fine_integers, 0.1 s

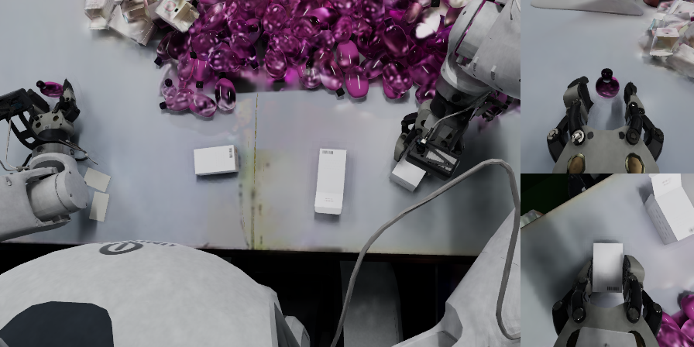R 263 -290 20, -62 35 -71, 50 87 0, 51. L 417 420 31, 91 30 -30, 31 -95 0, 59. Camera 154 -194 854, 11 21 -97, 2 -98 -21
26339,-28990,2038,-6111,-22879,-2524,5092,41735,42025,3131,-23568,-3745,-17343,5926

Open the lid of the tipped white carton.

26368,-28911,2051,-6111,-22879,-2524,4772,40730,41688,3508,-23557,-3737,-17346,5992
